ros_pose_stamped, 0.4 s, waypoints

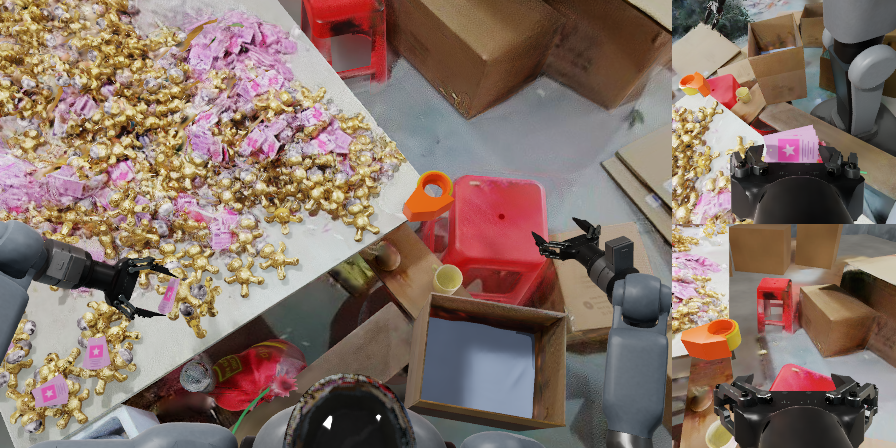R 537 -468 395, 75 28 -60, 35 -94 0, 103. L 308 356 546, -3 -65 -76, -95 25 -17, 75. Camera 35 4 1595, 38 2 -92, 3 -100 -2
right_pose: {position: {x: 0.5372, y: -0.4683, z: 0.3953}, orientation: {x: -0.880, y: -0.162, z: -0.440, w: 0.078}}
right_gripper: {position: 0.1032}
left_pose: {position: {x: 0.3077, y: 0.3560, z: 0.5461}, orientation: {x: 0.550, y: -0.761, z: 0.269, w: 0.215}}
left_gripper: {position: 0.0748}

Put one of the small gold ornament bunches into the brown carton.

left_pose: {position: {x: 0.3137, y: 0.1893, z: 0.5485}, orientation: {x: 0.406, y: -0.784, z: 0.410, w: 0.228}}
left_gripper: {position: 0.0337}
